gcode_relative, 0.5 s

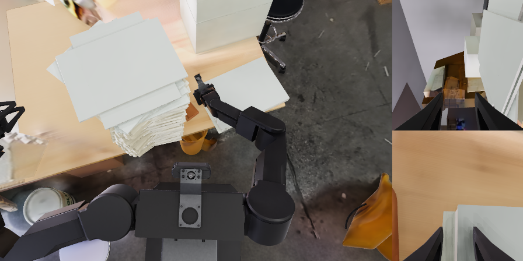R 579 -20 44, 62 26 -74, 48 -87 11, 31. L 256 481 565, 56 -83 0, 0 0 -100, 34. Camera 0 -14 1223, 30 1 -95, 3 -100 0

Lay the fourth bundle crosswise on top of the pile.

T1 G91 G1 X-18.6 Y-56.7 Z0.2 A0.3 B-0.3 C0.7 S31.8
T2 G91 G1 X0.0 Y0.0 Z0.0 A0.0 B0.0 C0.0 S35.1
